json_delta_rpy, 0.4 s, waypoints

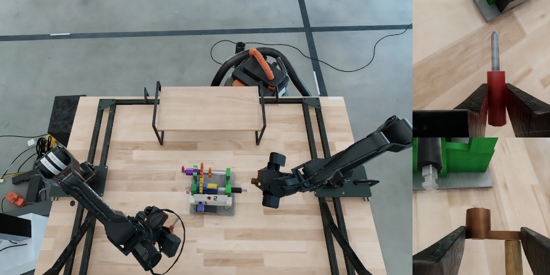R -11 -187 84, 31 58 -76, 95 -21 23, 48. L -194 142 73, 19 -47 -86, -53 -79 31, 15. Camera -295 -10 1042, 43 2 -90, 0 -100 -2

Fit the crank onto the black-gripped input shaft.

{"right": {"position": {"x": -34.6, "y": 14.9, "z": 16.2}, "rotation": {"roll": -3.9, "pitch": -11.8, "yaw": 9.3}, "grip": 0.45}, "left": {"position": {"x": 1.0, "y": -47.6, "z": 17.1}, "rotation": {"roll": -8.0, "pitch": 9.0, "yaw": 13.4}, "grip": 0.00}}
